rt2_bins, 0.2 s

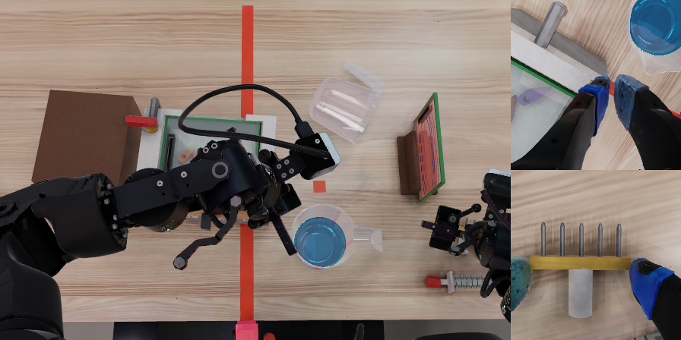R 213 -339 15, 30 -11 -95, -28 -96 2, 62. L 234 -48 163, 15 -31 -94, -90 -43 0, 5. Camera 44 -13 896, 29 0 -96, -1 -100 0

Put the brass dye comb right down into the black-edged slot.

0 128 128 135 128 128 128 111 131 131 129 124 122 130 242
